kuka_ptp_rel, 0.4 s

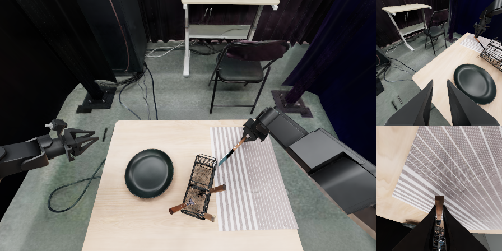R joints -28 22 37 -56 -77 -52 65, 521 -240 49, -12 32 -94, -72 -68 -14, 13. L joints -6 -56 -13 77 31 -46 8, 459 370 203, 59 -66 -47, -74 -67 0, 28. Torso joints 57. Base. Camera 217 25 701, 50 0 -87, 0 -100 0

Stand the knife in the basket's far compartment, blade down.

R: PTP_REL {A1 4.49, A2 3.61, A3 -5.03, A4 -8.89, A5 -2.75, A6 2.38, A7 -0.81}
R: GRIP(0.0)
L: GRIP(28.6)
